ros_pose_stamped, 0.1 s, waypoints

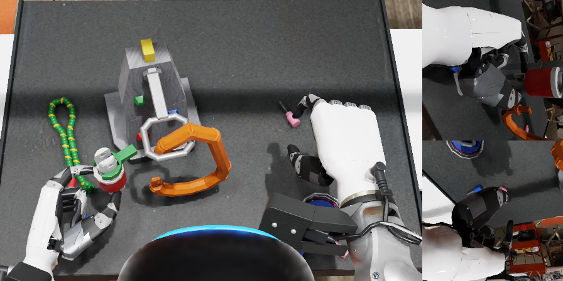R 336 -118 165, 48 40 -78, 88 -14 46, 34, tips 5 76 183, -5 127 180, -14 82 116, -32 84 115, -51 89 116. L 277 122 125, 55 -83 6, -83 -55 4, 29, tips -3 -79 182, -12 -124 179, -21 -81 116, -38 -83 114, -56 -87 113. Camera 2 17 861, 42 -3 -91, -1 -100 3
right_pose: {position: {x: 0.3355, y: -0.1175, z: 0.1646}, orientation: {x: 0.678, y: 0.656, z: 0.330, w: 0.021}}
right_gripper: {position: 0.0343}
right_thumb: {thumb_x: 0.0051, thumb_y: 0.0759, thumb_z: 0.1833}
right_index: {index_x: -0.0052, index_y: 0.1273, index_z: 0.1802}
right_middle: {middle_x: -0.0145, middle_y: 0.0816, middle_z: 0.1160}
right_ring: {ring_x: -0.0320, ring_y: 0.0837, ring_z: 0.1150}
right_little: {little_x: -0.0506, little_y: 0.0886, little_z: 0.1161}
left_pose: {position: {x: 0.2768, y: 0.1216, z: 0.1250}, orientation: {x: 0.610, y: -0.312, z: 0.634, w: 0.358}}
left_gripper: {position: 0.0286}
left_thumb: {thumb_x: -0.0028, thumb_y: -0.0795, thumb_z: 0.1820}
left_index: {index_x: -0.0121, index_y: -0.1243, index_z: 0.1795}
left_middle: {middle_x: -0.0209, middle_y: -0.0811, middle_z: 0.1159}
left_ring: {ring_x: -0.0377, ring_y: -0.0826, ring_z: 0.1137}
left_little: {little_x: -0.0557, little_y: -0.0872, little_z: 0.1127}

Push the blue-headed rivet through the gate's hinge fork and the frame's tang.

right_pose: {position: {x: 0.3495, y: -0.1405, z: 0.1581}, orientation: {x: 0.683, y: 0.683, z: 0.250, w: 0.073}}
right_gripper: {position: 0.0336}
right_thumb: {thumb_x: 0.0051, thumb_y: 0.0770, thumb_z: 0.1831}
right_index: {index_x: -0.0052, index_y: 0.1264, index_z: 0.1800}
right_middle: {middle_x: -0.0144, middle_y: 0.0817, middle_z: 0.1157}
left_pose: {position: {x: 0.2770, y: 0.1208, z: 0.1252}, orientation: {x: 0.607, y: -0.316, z: 0.633, w: 0.361}}
left_gripper: {position: 0.0000}
left_thumb: {thumb_x: -0.0029, thumb_y: -0.0791, thumb_z: 0.1822}
left_index: {index_x: -0.0122, index_y: -0.1234, index_z: 0.1793}
